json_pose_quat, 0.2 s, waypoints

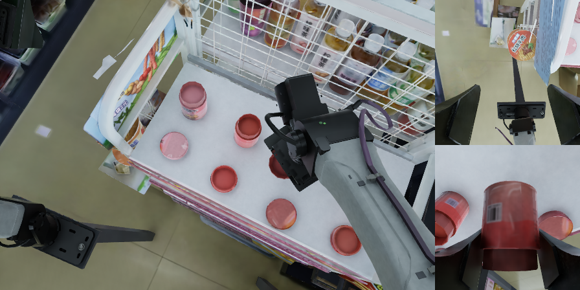R 304 -107 94, 24 -11 -96, -59 -80 -6, 61. L 274 349 342, 49 -2 -87, -1 -100 1, 87. Camera 114 -30 732, 26 10 -96, 36 -93 0
{"right": {"position": [0.304, -0.107, 0.094], "rotation": [0.014, 0.940, -0.312, 0.134], "gripper": 0.061}, "left": {"position": [0.274, 0.349, 0.342], "rotation": [0.007, 0.967, -0.003, 0.256], "gripper": 0.087}}

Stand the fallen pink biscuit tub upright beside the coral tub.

{"right": {"position": [0.275, -0.083, 0.102], "rotation": [-0.041, 0.939, -0.336, -0.056], "gripper": 0.021}}
